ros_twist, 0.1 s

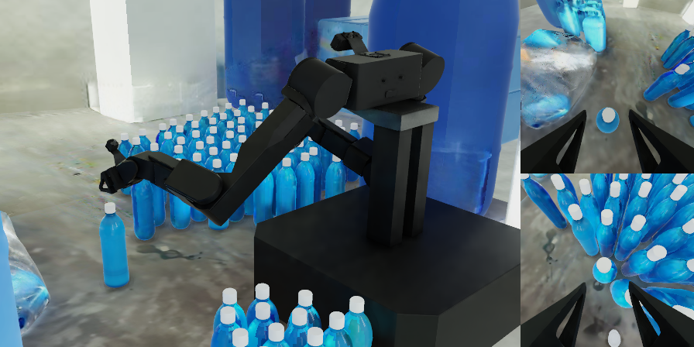R 504 -115 305, 64 24 -73, 35 -93 1, 63. L 520 521 337, 81 18 -55, 23 -97 2, 63. Camera -976 1230 954, 71 -61 -34, -65 -76 0

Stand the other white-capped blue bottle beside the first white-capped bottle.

right_twist: {linear: {x: 0.001, y: 0.007, z: -0.008}, angular: {x: -0.03, y: 0.07, z: 0.02}}
right_gripper: {position: 0.064}
left_twist: {linear: {x: -0.013, y: -0.003, z: 0.027}, angular: {x: -0.03, y: 0.00, z: -0.05}}
left_gripper: {position: 0.064}
